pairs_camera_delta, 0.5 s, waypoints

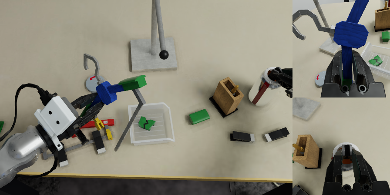R 290 -51 640, -43 -44 78, 87 -43 23, 14. L -94 4 594, 74 -54 41, 64 76 -15, 14. Camera 670, 0 -46 -89

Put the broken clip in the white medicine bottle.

R: position x=-1 y=+0 z=+2 rotation rx=+0.2 ry=+0.1 rz=-0.5 grip=+15 | L: position x=+0 y=+0 z=+0 rotation rx=+0.1 ry=+0.0 rz=-0.1 grip=-14
